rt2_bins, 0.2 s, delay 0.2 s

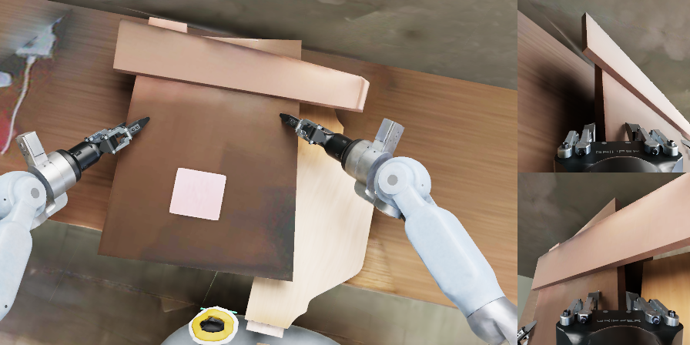R 566 68 89, 43 76 -49, 15 -59 -79, 37. L 495 366 94, 76 -48 -43, -3 -69 73, 43. Camera 117 36 1302, 26 6 -96, 21 -98 0

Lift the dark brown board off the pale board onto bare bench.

0 130 165 128 128 128 130 255 127 164 128 128 127 131 255
